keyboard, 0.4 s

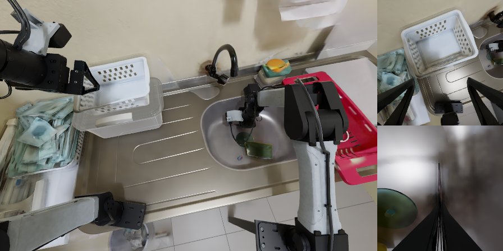R 232 702 386, -8 99 10, 0 -10 99, 5. L -287 250 260, 5 88 47, 99 2 -14, 98. Camera 716, -5 87 48, 100 6 0

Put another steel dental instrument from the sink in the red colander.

R> r1 x5
